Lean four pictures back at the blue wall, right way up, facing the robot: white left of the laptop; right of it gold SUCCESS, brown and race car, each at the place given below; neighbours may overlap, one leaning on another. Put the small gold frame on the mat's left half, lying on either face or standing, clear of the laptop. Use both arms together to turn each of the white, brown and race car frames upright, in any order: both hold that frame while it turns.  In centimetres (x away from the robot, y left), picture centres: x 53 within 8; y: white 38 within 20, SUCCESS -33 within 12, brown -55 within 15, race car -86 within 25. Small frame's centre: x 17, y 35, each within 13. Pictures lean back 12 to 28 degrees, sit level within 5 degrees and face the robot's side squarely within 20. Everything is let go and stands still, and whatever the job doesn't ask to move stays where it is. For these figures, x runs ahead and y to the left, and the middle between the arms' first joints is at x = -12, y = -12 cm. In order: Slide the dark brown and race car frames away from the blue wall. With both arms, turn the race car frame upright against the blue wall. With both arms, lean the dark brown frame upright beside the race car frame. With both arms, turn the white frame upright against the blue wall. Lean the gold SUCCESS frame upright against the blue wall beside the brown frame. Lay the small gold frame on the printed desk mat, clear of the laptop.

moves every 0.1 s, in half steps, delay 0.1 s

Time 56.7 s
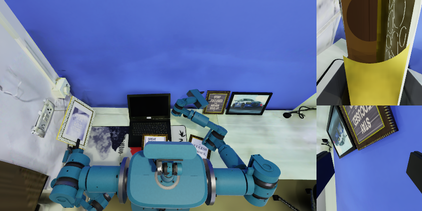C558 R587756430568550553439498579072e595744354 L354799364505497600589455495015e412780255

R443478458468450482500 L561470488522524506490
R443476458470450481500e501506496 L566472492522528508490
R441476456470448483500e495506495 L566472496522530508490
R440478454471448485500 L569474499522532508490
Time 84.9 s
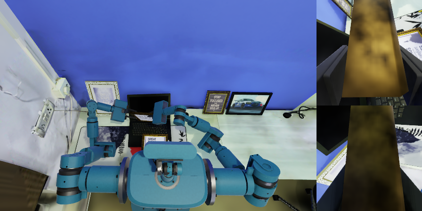C558 R484758393438574526489525404015e589745352 L460766398586552504489526404055e402768334

L500500500498500500517
hold
hold
hold
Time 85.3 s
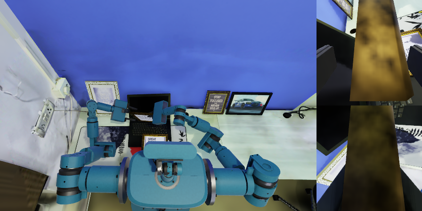C558 R484758393438574526489525404015e590744353 L460766398586551504489526404071e403769333

hold
R528498497489494496490 L506484491493496495500
R554498496478488492490 L511468484484490493500
R591490505476486492490 L511476470470484491500
R615490507475486495490 L506490458459478487500
R624490523482492499490 L499518449449476489500
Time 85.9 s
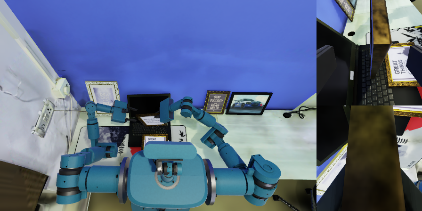C558 R502757392441580505501508400015e599741357 L462761392589546504503504400071e406771329

R626488531486494503490 L495544442441476491500
R626496539493498503490e564512492 L491560441437474492500
R622502542495500505490e556520483 L488570439438474493500
R613504540496500509490 L487574439438474493500
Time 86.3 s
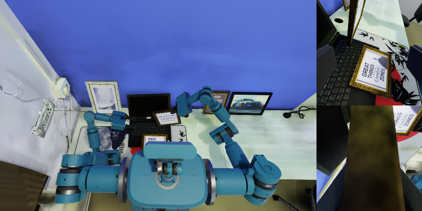C558 R529756399439579497505501400015e615741357 L460773379591542502521458412071e411777316

R614510544499502506490 L487578439438474493500
R609516547501502508490 L488582437438474495500
R605520549502502510490e547512481 L488584437438474495500e502518416
R600530556504504511490e539514478 L490590437438474495500e498516415
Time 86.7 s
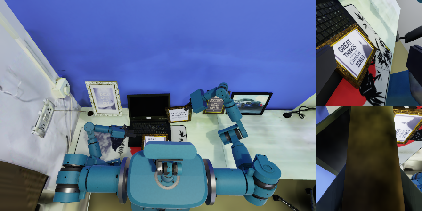C558 R553758409434575498505502400015e628742353 L458790366593538502533422447071e415782300

R591536560507506513490 L492592434438476495500
R578540557508508513490 L497582442444478496500
R565540555509506515490 L503574451451480497500
R544540549506504511490 L510562466465486498500
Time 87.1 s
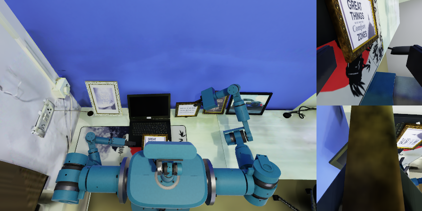C558 R569767421426567505501509400015e634744350 L456808354593537502537407491071e416784286

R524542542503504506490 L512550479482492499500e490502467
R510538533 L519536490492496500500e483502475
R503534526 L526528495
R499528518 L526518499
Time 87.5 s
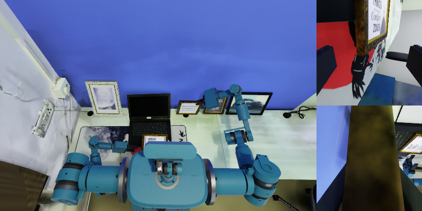C558 R573775429424565508499511401015e634744350 L460817352593537503537407500071e417784280

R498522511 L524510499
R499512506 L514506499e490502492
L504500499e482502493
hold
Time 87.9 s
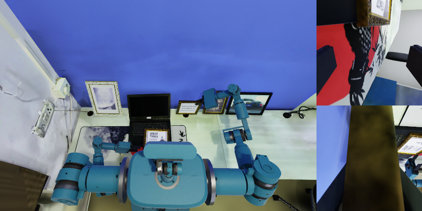C558 R573779431424565507499510401015e633743352 L464819352593536502536407500071e417784280

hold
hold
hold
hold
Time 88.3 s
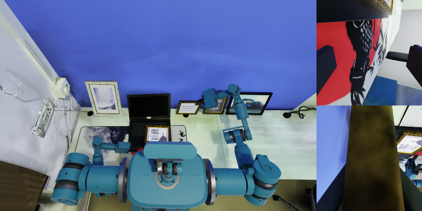C558 R573779431424565507499510401015e633743352 L464819352593536502536407500071e416784279

R500500500500500500540 L484472499
R500500500500500500540 L465444498
R500502510508500500534 L468422526488508512500
R500504522516500499518 L480406555474518523500e454494625
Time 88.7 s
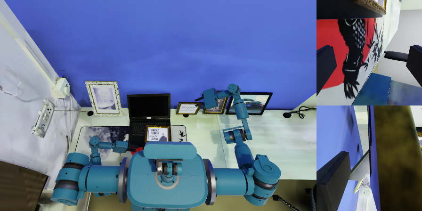C558 R573778432424564509499514401055e633743351 L459808353592539498539408506071e413783288

R502506530520500500500 L500408577475522537500e465478668
R500508533522500500500 L516424586475520550500
R500508533522500500500 L536440595486516556500
R500510533524500499500 L548462593495514560500
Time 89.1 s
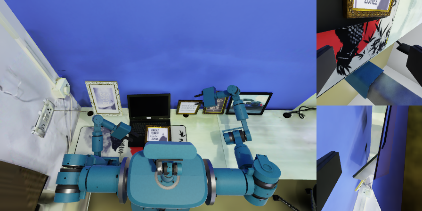C558 R573779439424562520500531405057e632745350 L461793370571567477570431515071e412775320

R500510533522500500500 L560484590501512561500
R500510531520500500500 L571496596510510561500
R501506528520500500500 L571516594519506557500e547416599
R500506522516500499500 L576530591526506552500e548418581
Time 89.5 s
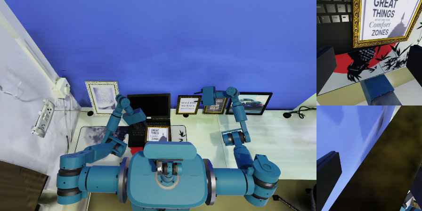C558 R573780447424557531500547412057e632747349 L476792390533592479594468507071e423759346

R500484510508500499500 L567544583529506543500
R500462500 L563548576531506535500
R499450496 L550548562527504525500
R501444494 L538544548521502516500e526466519
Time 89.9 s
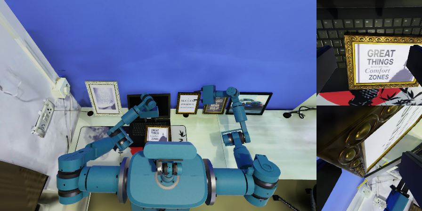C558 R572774447424556533500550413057e632747349 L489803407506600499600494501071e433747355

R501452486 L531538537516502511500e514472518
R502460477e504510491 L520534529514504510500
R500460457e508524476 L510532512507502505500
R499460439 L502530500
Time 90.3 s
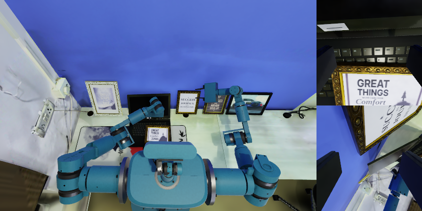C558 R572764442424557533500550414057e634748348 L494811413500600509600500500071e438744357

R501478461 L500516498
R504498491 L500506498
hold
hold
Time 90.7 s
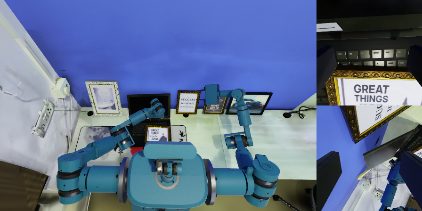C558 R572761437424557533500551414057e636750345 L494813413500600509600500500071e439744356

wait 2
L520516500500504500500
L538534499498508498500
L531542494498506498500
L513544493500504500500
L503530485
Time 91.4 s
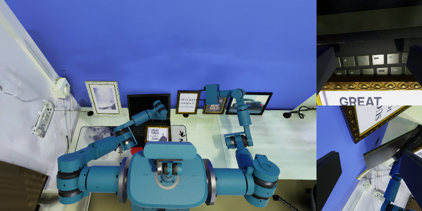C558 R572761437424557533500551414057e636750345 L499822413501600508600499495071e443744355

L499518474
L497510462
L497502450500498500500
L497502440498496500500
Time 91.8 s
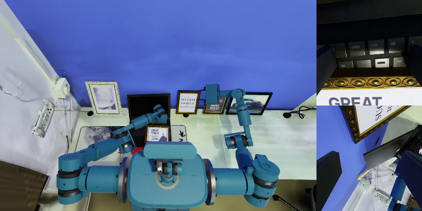C558 R572761437424557533500551414057e636750345 L500824405501600508600499496071e441750351

L496504434498496500500
L497502442
L497502454500498500500
L499490484
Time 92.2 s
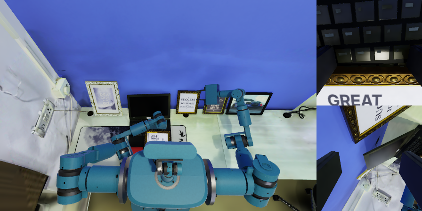C558 R572761437424557533500551414057e636750345 L499824393501600508600500498071e438756346

L502478510e510496500
L497462525497500494500e500490510
L491454530495498487500
L467448500489498465500
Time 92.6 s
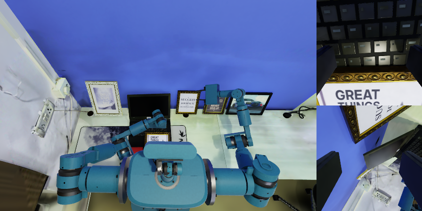C558 R572761437424557533500551414057e636750345 L498817396505600506600495499071e433759344

L445448466484498448500
L433462448485496444500
L433472435487496441500e366566417
L431482428491494441500e371564388
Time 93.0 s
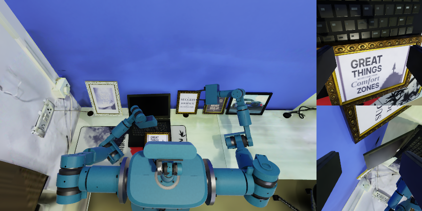C558 R572761437424557533500551414057e636750345 L486807385546588495589454502071e411769332

L433492423493492440500
L433502413497488442500
L436504410501484443500
L445524403506480448500
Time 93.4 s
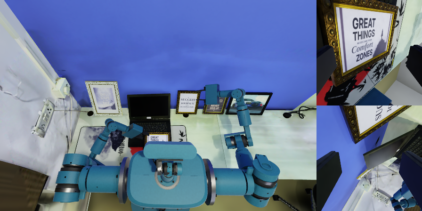C558 R572761437424557533500551414057e636750345 L474805368582558498558418507071e391780301

L454540399510476455500
L478552425509476472500
L500564447508480486500
L524548477503490493500e550504450
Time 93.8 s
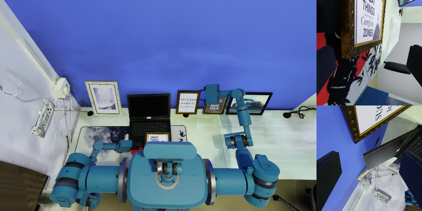C558 R572761437424557533500551414057e636750345 L468814353592536518535407505071e389782269

L539532501e549510499
L526512507
L506502501
hold
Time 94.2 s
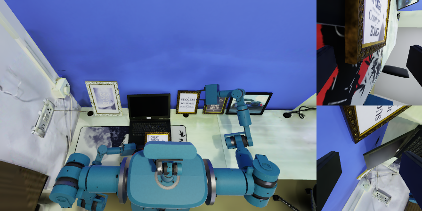C558 R572761437424557533500551414057e636750345 L473818353592535519534406507071e396783265

hold
L520506508
L537512515
L539506511
L536500507
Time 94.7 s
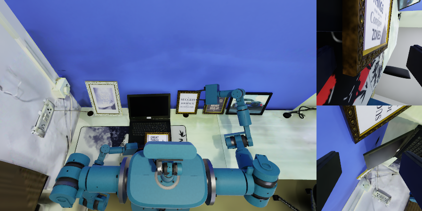C558 R572761437424557533500551414057e636750345 L479820355592535519535407506071e398783267

L523498504
L506500501
hold
hold
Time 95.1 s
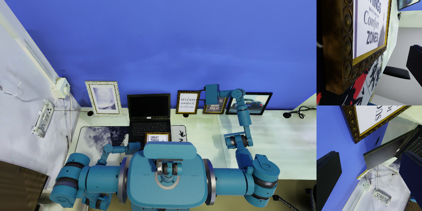C558 R572761437424557533500551414057e636750345 L482820356592535519535406506071e401784268

hold
L500498500500500500460
L500496500500500500460
L500490500500500500460
L500486500500500500460
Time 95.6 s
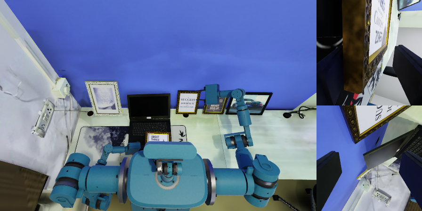C558 R572761437424557533500551414057e636750345 L482819356592535519535406507028e401784268

L500480500500500500472
L500474500498500500480
L500470500500500498481
L500466500501500494482
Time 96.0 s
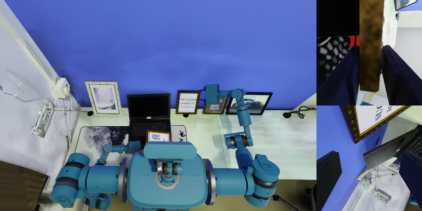C558 R572761437424557533500551414057e636750345 L482812356592534519533406505018e401784267

L500444500503500483483
L500424500505500473484
L449442491505488475486
L401464482506476477486e480478418
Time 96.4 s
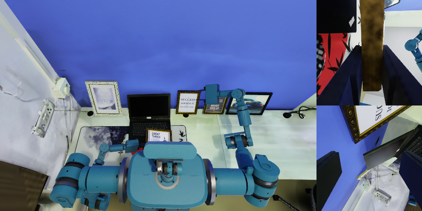C558 R572761437424557533500551414057e636750345 L478800355596518522517402504015e399782262

L375490473503470485486e486470405
L368504470499468492490
L370508468497468496490
L369510466496466499490
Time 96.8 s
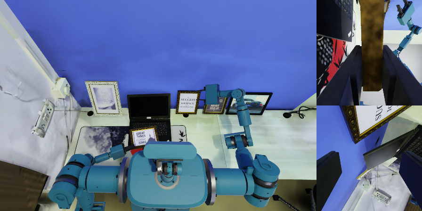C558 R572761437424557533500551414057e636750345 L451798349589508544507400505015e396776244

L371510465494464503490
L369512464493464507490e527462428
L371514461494464509490e535464438
L369516464494462509490
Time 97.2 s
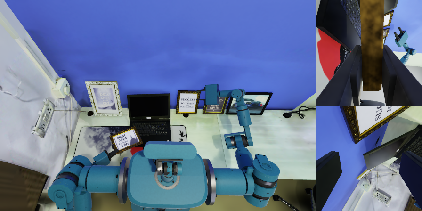C558 R572761437424557533500551414057e636750345 L423800342574514566509401511015e397767228

L379520464492464510490
L390524466490468512490
L415528471494474509490e530490486
L437534477495480507490e531502500
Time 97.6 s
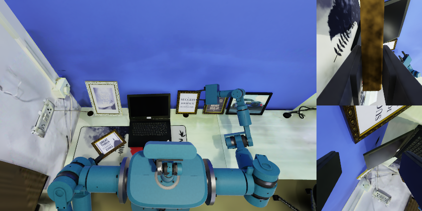C558 R572761437424557533500551414057e636750345 L399805335554523581513403519015e402762221

L466540490496490503490
L493544497
L500538502
L500532502
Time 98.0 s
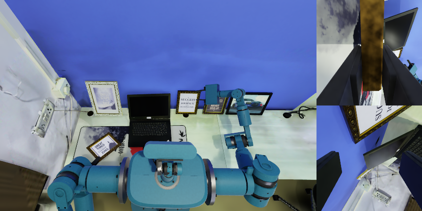C558 R572761437424557533500551414057e636750345 L395814333550525583513403522015e405764222

L500516500
hold
hold
hold
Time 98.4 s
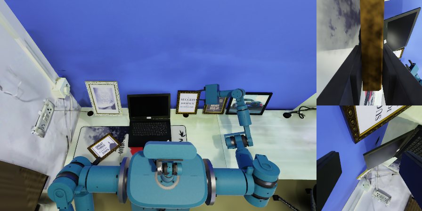C558 R572761437424557533500551414057e636750345 L395816334550525583513403521015e404765224

L500500500500500500540
L500500502500500500540
L500500500500500500540
L500498500500500500533
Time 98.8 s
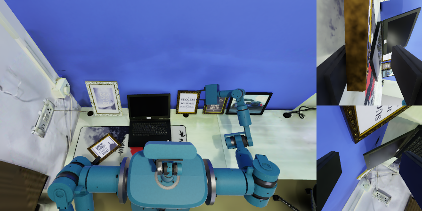C558 R572761437424557533500551414057e636750345 L395816334550525583513403521054e404765224

L500500500500500500517
hold
hold
hold
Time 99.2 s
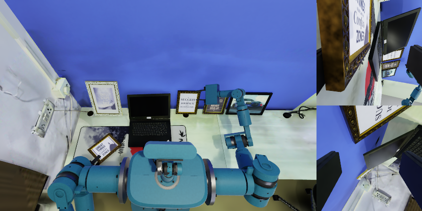C558 R572761437424557533500551414057e636750345 L395816334550525583513403521071e404764223

hold
L503506504493500505500
L503514507484500511500
L505514507482500512500
L507514505482500512500
L496506489491500506500
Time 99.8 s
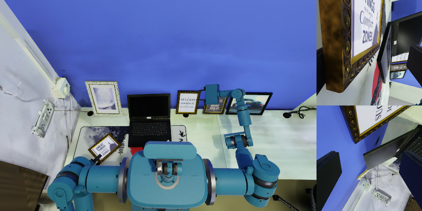C558 R572761437424557533500551414057e636750345 L395820335547540579521408534071e404763222

L485502472
L476502462e502492491
L473500454e502492491
L475480466
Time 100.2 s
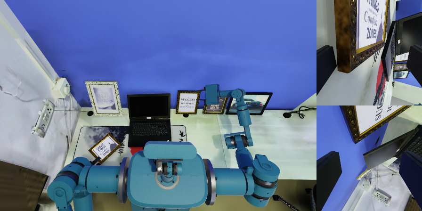C558 R572761437424557533500551414057e636750345 L391819328547540578521408534071e404761219

L483462475
L491452483
L494446491
L497468494
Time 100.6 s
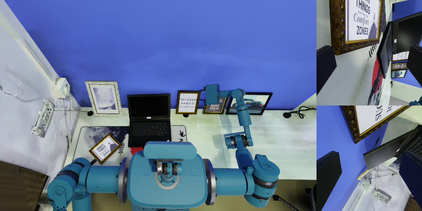C558 R572761437424557533500551414057e636750345 L389809324547540579520408534071e404757215

L500494498e509504504
Le510508508
hold
hold
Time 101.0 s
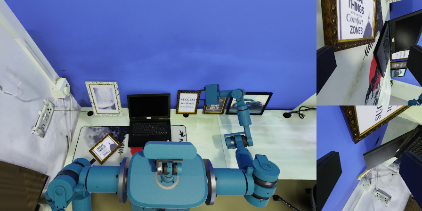C558 R572761437424557533500551414057e636750345 L389808324547540578521408534071e404757214

hold
hold
hold
hold
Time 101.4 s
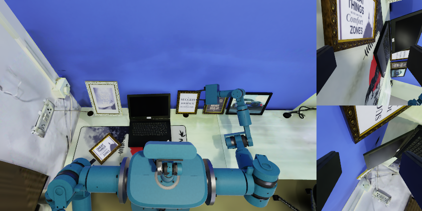C558 R572761437424557533500551414057e636750345 L389808324547540578521408534071e404757214

hold
hold
hold
hold
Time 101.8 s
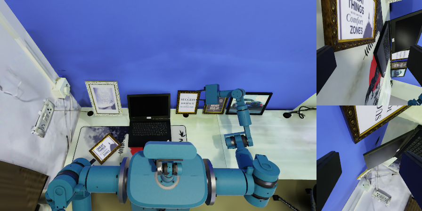C558 R572761437424557533500551414057e636750345 L389808324547540578521408534071e404757214

hold
hold
hold
